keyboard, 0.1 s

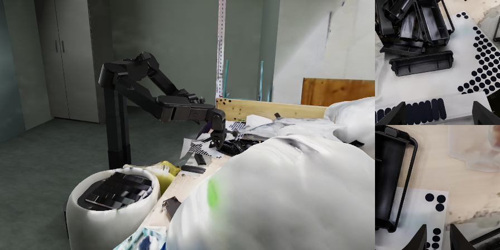R 170 728 1655, 5 100 -1, -39 1 -92, 20. L 92 667 1886, 43 65 -62, -82 0 -57, 59. Camera 795, 0 34 94, 100 0 0

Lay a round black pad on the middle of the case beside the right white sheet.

R> a1 f10 j1 x1 L> d5 w14 k1 q1 l1
